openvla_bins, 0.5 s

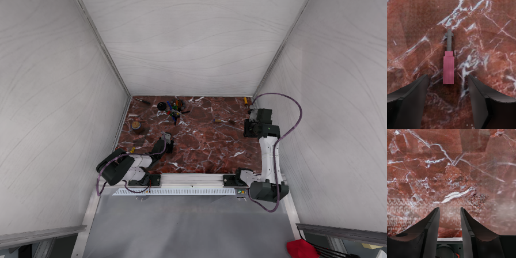R 323 26 846, -1 -7 100, 100 0 1, 25. L -176 113 1029, 28 -44 85, 94 28 -17, 47. Camera 964, 1 -51 -86

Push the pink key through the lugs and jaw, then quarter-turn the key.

128 128 128 128 128 128 73 128 128 128 129 129 129 6
